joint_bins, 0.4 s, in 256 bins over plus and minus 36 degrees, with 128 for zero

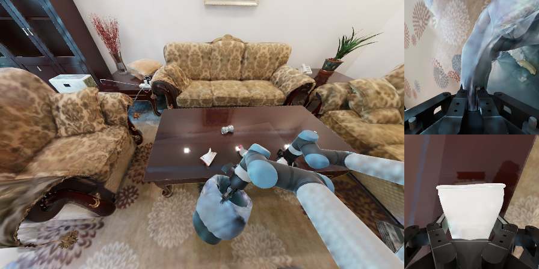R joints -191 -61 103 -133 -90 62, 612 -193 541, 0 0 -100, -96 -29 0, 63. L joints -202 -88 116 -82 -73 -67, 359 294 677, -41 48 -77, 49 -60 -63, 6. Camera 208 405 1285, 69 -4 -72, -5 -100 1

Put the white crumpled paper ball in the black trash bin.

128 125 126 134 128 128 69 128 128 128 128 128 128 0
